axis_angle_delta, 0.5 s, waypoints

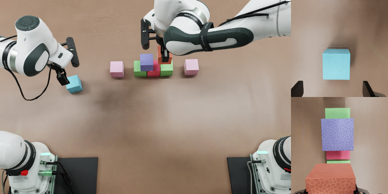R 421 -53 170, -1 -2 -100, 100 1 -1, 57. L 347 385 135, -1 1 -100, -96 -29 0, 89. Camera -98 24 1029, 35 1 -94, -1 -100 -1

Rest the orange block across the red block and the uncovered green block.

right position: 0.7 0.8 0.3; rotation: 0.97 0.05 -0.23 0.7; gripper: 1.7
left position: 0.0 -0.4 0.3; rotation: -0.94 -0.33 0.06 0.8; gripper: 8.9
